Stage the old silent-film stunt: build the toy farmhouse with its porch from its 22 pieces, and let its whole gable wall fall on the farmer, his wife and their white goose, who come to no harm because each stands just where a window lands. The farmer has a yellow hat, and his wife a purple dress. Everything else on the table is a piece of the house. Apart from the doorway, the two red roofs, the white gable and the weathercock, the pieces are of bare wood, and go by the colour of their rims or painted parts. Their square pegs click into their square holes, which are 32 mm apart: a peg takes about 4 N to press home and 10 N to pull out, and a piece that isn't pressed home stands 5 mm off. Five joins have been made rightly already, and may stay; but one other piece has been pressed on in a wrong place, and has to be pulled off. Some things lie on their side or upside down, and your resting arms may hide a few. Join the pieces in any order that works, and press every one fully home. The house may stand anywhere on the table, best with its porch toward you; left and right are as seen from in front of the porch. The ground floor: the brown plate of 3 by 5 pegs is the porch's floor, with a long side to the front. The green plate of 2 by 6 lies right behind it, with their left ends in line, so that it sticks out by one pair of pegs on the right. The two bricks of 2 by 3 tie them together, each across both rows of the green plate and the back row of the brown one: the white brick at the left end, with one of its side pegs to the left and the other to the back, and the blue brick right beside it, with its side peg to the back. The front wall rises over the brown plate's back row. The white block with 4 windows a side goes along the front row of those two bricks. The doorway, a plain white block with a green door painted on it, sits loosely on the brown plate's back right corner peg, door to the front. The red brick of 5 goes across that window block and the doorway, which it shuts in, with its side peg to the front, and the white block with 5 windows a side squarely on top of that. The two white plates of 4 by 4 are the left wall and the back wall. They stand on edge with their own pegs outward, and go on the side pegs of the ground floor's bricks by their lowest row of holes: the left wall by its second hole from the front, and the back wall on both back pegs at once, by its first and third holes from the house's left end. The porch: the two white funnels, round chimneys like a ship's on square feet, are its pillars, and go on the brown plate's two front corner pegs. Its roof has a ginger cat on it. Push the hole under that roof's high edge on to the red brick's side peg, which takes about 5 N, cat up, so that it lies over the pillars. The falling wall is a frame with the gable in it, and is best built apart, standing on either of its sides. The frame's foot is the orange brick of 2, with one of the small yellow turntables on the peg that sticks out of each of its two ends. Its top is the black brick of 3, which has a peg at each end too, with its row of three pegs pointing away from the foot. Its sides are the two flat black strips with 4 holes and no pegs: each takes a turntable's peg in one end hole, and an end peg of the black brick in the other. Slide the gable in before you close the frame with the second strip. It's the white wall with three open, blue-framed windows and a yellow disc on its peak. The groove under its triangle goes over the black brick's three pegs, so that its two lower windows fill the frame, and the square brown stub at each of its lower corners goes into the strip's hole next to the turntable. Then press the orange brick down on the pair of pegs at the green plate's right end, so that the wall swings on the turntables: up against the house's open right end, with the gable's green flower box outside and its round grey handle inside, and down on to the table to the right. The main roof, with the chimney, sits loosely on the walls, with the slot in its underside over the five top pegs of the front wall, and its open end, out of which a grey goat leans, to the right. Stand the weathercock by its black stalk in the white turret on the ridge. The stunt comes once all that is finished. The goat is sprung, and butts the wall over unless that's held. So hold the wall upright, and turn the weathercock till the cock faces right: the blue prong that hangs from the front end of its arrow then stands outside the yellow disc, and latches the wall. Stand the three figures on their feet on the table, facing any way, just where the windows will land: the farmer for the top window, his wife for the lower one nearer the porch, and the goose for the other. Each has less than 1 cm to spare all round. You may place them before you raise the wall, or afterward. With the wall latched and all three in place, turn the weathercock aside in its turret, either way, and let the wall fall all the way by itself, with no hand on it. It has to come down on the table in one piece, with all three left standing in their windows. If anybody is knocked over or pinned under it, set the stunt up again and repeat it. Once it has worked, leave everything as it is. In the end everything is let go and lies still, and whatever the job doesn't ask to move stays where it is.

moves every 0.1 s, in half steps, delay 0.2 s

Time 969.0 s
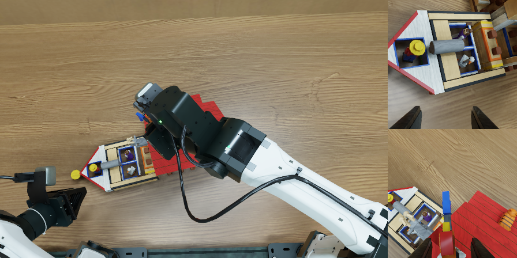C570 R478655310446571545564501577029 L432689280542568560586450497035

hold
R507458494506498507500
R516420487510498513500
R526408478510498513500
R533398473510498513500
R537398468510498513500
R540406467508498512500
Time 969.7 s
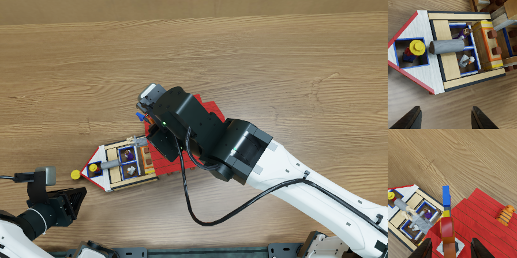C570 R479653309446571545564501577029 L432689280542568560586450497035

R554438479504504506500
R565464490500508500500
R581480503498516499500
R592488513498520499500
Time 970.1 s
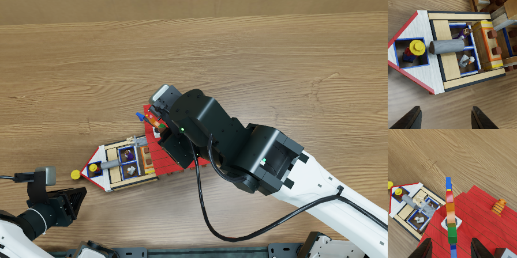C570 R486643303444570545564501577029 L432689280542568560586450497035

R616498514496528498500
R630502511496530498500
R639506504494534498500
R638510497494534498500
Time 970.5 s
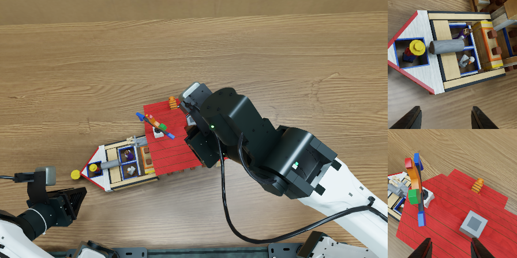C570 R498643304450572548570501571029 L432689280542568560586450497035

R634516486494536498500
R632522479494536498500
R630528470494538498500
R628532464493538497500
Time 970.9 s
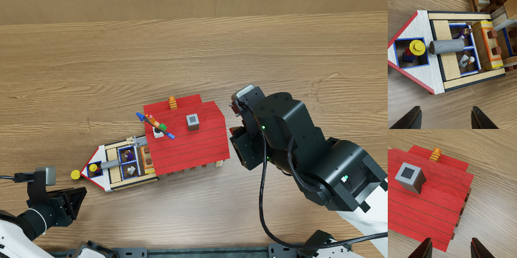C570 R523647304463576554584502554029 L432689280542568560586450497035

R616540455491538501500
R607544452490536504500
R602552458488542504500
R599556466486546503500
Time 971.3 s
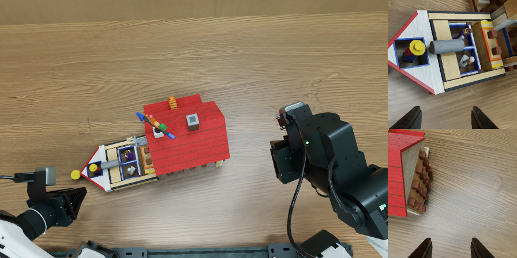C570 R544654298477579557594502535029 L432689280542568560586450497035

R598560483485554505500
R599560496487560505500
R583556498485552505500
R566546497488544504500
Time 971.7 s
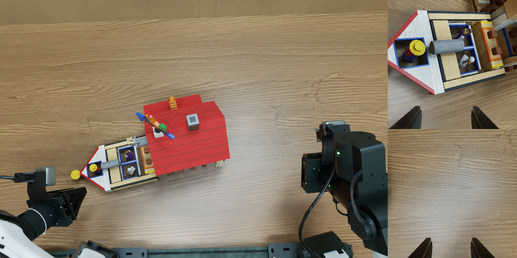C570 R563663293496582557600502504029 L432689280542568560586450497035

R560544497486538503500
R560546497485538500500
R567546491487542501500
R572546484488546502500
